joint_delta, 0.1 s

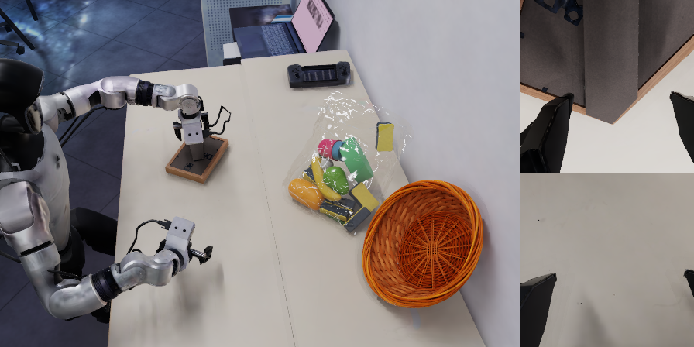R joints -22 -42 6 -6 17 35 54, 310 -133 54, 44 69 -58, 84 -55 -2, 83. L joints -84 47 -78 44 7 13 -82, 359 232 65, -1 18 -98, -100 6 2, 66. Camera 328 -782 979, 15 66 -73, 97 -23 -1

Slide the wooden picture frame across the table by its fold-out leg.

L488475474540519488507499
